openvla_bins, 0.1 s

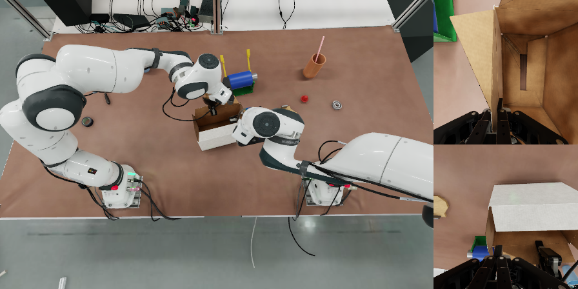R 108 -126 867, -7 -19 98, -97 23 -2, 1. L -24 -169 985, 1 31 95, 22 92 -31, 4. Camera 1051, -1 -30 -95

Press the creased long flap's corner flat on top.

128 127 128 128 128 127 4 128 128 128 128 128 128 1
